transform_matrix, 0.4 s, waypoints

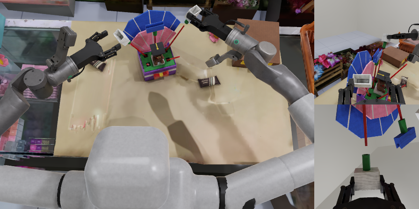R 562 -152 283, 64 77 -5, -71 61 36, 45. L 455 116 285, 66 -74 -13, -73 -67 13, 63. Camera 2 -45 1040, 31 1 -95, 2 -100 -1
right matrix: -0.308 -0.708 0.636 0.562 0.192 0.608 0.770 -0.152 -0.932 0.359 -0.051 0.283; gripper: 0.045
left matrix: 0.178 -0.732 0.657 0.455 -0.010 -0.669 -0.743 0.116 0.984 0.126 -0.127 0.285; gripper: 0.063

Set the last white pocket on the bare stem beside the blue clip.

right matrix: -0.308 -0.705 0.639 0.560 0.188 0.613 0.767 -0.150 -0.933 0.356 -0.056 0.278; gripper: 0.033
left matrix: 0.184 -0.730 0.658 0.455 -0.008 -0.670 -0.742 0.116 0.983 0.131 -0.129 0.285
